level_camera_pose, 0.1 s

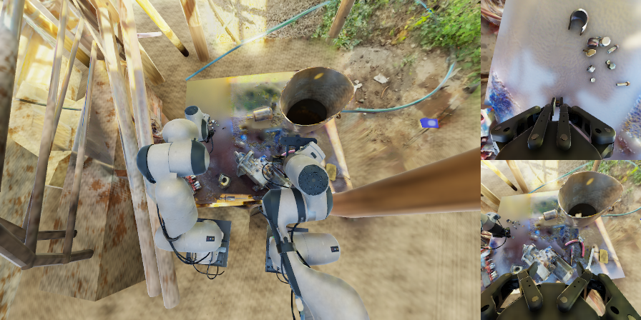R 167 727 267, 5 87 49, 100 -1 -8, 89. L -275 1112 540, 1 100 0, 91 -1 42, 14. Camera 1125, -4 94 34, 100 4 0
R542682317505587549600499492089 L431778385501600500591499542014

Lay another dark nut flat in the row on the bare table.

L431778385501600500591499542003
